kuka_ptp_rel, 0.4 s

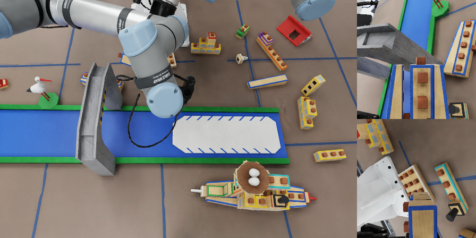R joints 38 -22 66 -151 147 -48, 373 -27 172, -76 -9 -64, 63 -37 -69, 32. L joints -4 -124 -111 -113 -56 15, 319 -45 176, 60 -39 -70, -78 -8 -62, 14. Camera 845 -9 791, -42 7 -91, 8 100 5

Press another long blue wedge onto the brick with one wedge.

R: PTP_REL {A1 -0.44, A2 -0.66, A3 0.66, A4 0.60, A5 0.12, A6 0.74}
R: GRIP(0.4)
L: PTP_REL {A1 0.00, A2 0.00, A3 0.00, A4 0.00, A5 0.05, A6 0.00}
L: GRIP(0.0)
